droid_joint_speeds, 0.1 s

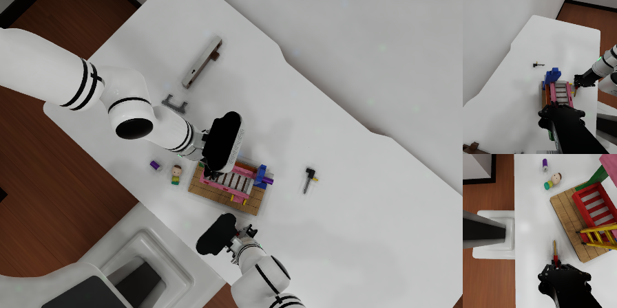R joints 74 100 -18 73 86 -19 -187, 252 -108 15, -1 11 -99, 100 1 -1, 11. L joints -91 -83 19 -81 30 -7 41, 360 38 145, 16 -37 -92, -92 -40 0, 7. Camera 319 -14 843, 9 9 -99, 68 -73 0

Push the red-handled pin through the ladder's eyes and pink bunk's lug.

[0.33, -0.56, 0.01, 0.78, -0.48, 0.06, 0.49, 1.00, 0.00, 0.00, 0.00, 0.00, 0.00, 0.00, 0.00, 1.00]
